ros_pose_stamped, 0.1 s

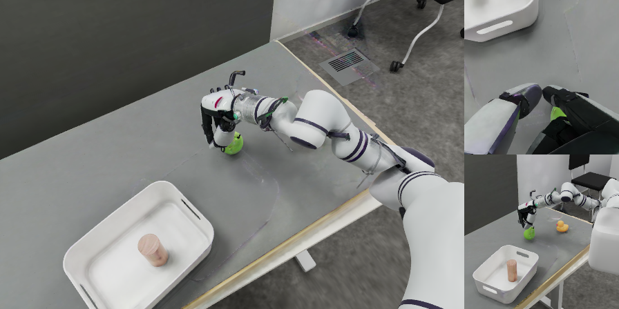R 406 -206 129, 16 31 -94, 75 -66 -9, 0, tips 22 59 150, 24 85 153, 2 70 89, -16 71 84, -36 71 81. Camera 204 180 753, 20 -51 -84, -94 -35 -1
pose: {position: {x: 0.4060, y: -0.2055, z: 0.1287}, orientation: {x: -0.901, y: -0.397, z: -0.136, w: 0.112}}
gripper: {position: 0.0000}
thumb: {thumb_x: 0.0217, thumb_y: 0.0587, thumb_z: 0.1502}
index: {index_x: 0.0240, index_y: 0.0845, index_z: 0.1527}
middle: {middle_x: 0.0021, middle_y: 0.0699, middle_z: 0.0894}
ring: {ring_x: -0.0165, ring_y: 0.0705, ring_z: 0.0844}
little: {little_x: -0.0359, little_y: 0.0707, little_z: 0.0808}

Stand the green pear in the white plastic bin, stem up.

pose: {position: {x: 0.4088, y: -0.2124, z: 0.1323}, orientation: {x: -0.895, y: -0.414, z: -0.128, w: 0.103}}
gripper: {position: 0.0400}
thumb: {thumb_x: 0.0225, thumb_y: 0.0557, thumb_z: 0.1511}
index: {index_x: 0.0245, index_y: 0.0868, index_z: 0.1537}
